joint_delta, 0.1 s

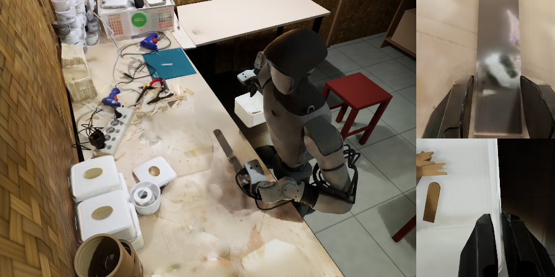R joints 57 -21 -50 -7 4 16 69, -90 -370 48, 24 2 -97, 4 -100 -1, 6. L joints 0 36 -25 -37 17 33 -66, 122 29 11, -3 -70 -71, -100 1 3, 32. Camera 465 513 855, -25 -64 -73, -93 37 0

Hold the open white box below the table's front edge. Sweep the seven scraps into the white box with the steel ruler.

R518418417483564582556494 L514507536501480471506468
